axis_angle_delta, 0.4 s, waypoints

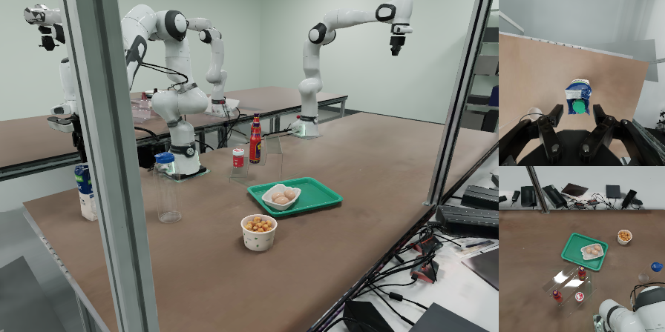R 114 -464 198, -1 -1 -100, -98 -18 1, 64. Camera 1285 -834 614, -66 66 -36, 71 71 1

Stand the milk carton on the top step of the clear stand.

position: 0.0 -0.6 -1.8; rotation: 0.26 -0.23 0.94 1.5; gripper: 6.4
